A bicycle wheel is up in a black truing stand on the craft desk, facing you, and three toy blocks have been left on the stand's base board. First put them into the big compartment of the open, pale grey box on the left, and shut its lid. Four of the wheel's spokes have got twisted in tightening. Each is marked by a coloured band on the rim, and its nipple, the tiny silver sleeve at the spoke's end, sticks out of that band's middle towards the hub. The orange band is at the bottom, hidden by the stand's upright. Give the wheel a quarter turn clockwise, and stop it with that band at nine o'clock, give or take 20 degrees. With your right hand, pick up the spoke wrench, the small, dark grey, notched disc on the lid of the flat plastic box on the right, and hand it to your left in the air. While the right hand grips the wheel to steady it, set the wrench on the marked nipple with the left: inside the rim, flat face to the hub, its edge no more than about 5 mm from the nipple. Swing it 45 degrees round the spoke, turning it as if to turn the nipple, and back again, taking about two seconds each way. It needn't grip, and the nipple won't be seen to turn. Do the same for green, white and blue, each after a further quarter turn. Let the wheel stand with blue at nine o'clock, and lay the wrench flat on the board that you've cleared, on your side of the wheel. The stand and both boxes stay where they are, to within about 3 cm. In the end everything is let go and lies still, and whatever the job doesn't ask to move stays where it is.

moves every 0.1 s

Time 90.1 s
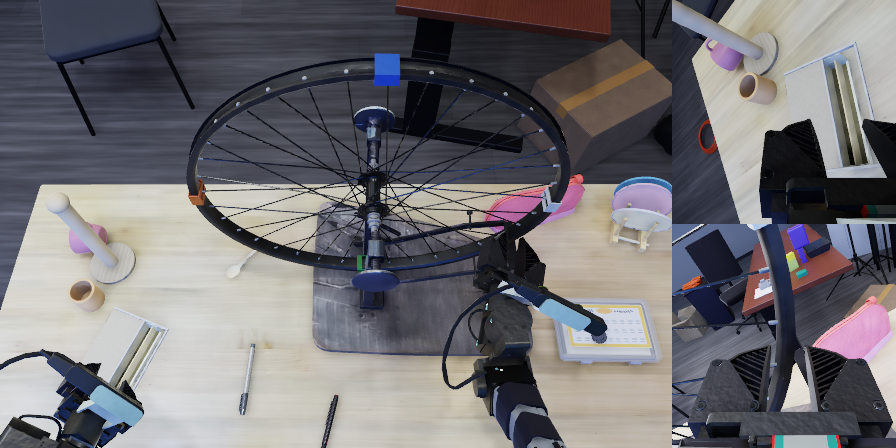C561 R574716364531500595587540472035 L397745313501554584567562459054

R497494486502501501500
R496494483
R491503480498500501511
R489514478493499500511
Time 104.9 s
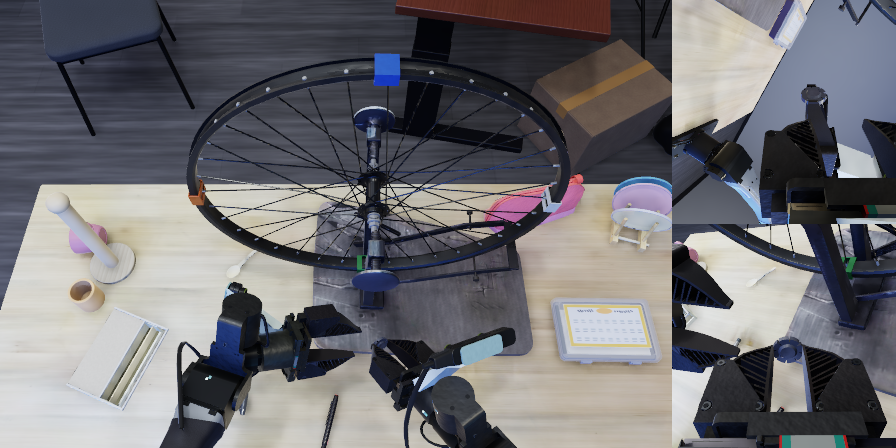C561 R512728320447536577583540538029 L503722320589537525522415548054

R499482502508500505500 L502501499
R499481502507500505500
R499485502505500504500
R499491501503500502500
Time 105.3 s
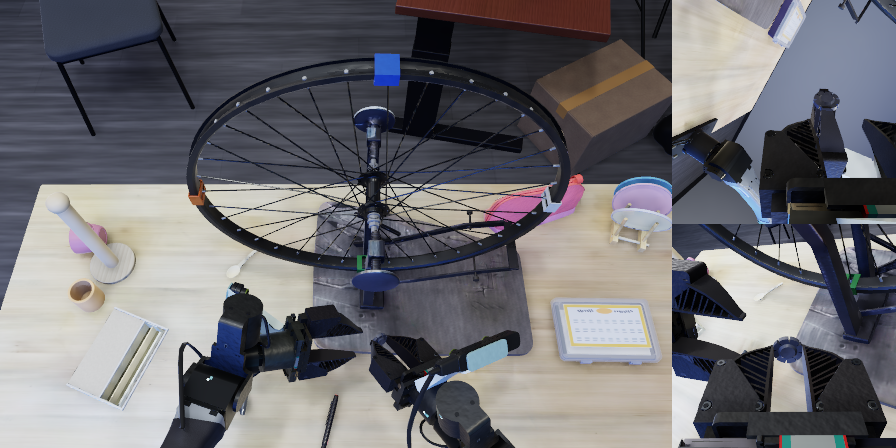C561 R512724321446529579582541541029 L503722320590537525522415547054

R500498501
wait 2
R500502500
R500502500
R500502500
R500502500
hold
R500502500
R500502500
L508501503501499500500
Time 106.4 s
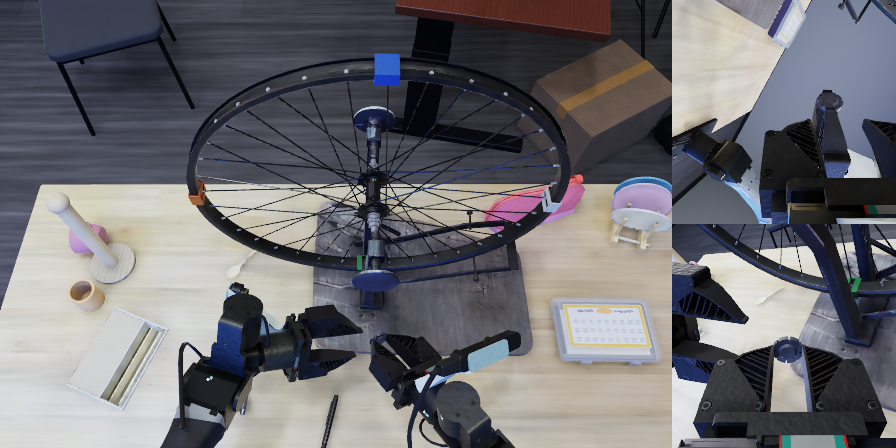C561 R512723321446527580581541541029 L504722320590536525522415547054

L515502507502498500500
L514502508503498500500
L511502512503496500500
L509502513503495500500
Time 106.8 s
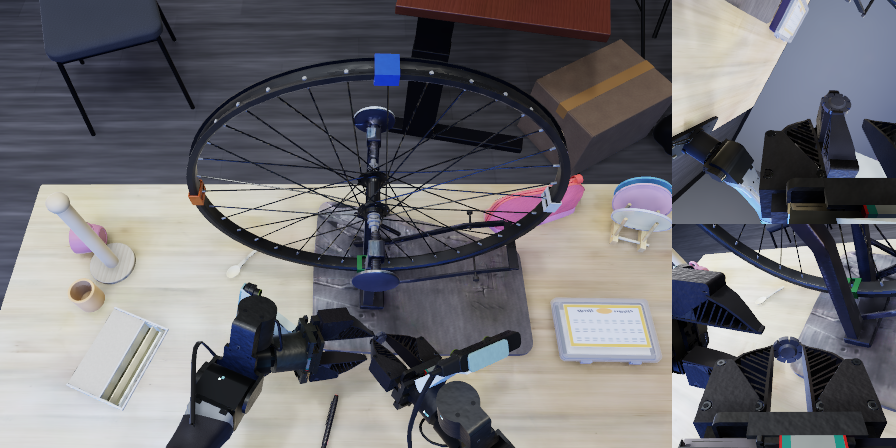C561 R512723321446527580581541541029 L508723319591536522523415547054

L507501512502496500500
L507501512502496501500
L505501513502495501500
L506500511502496501500
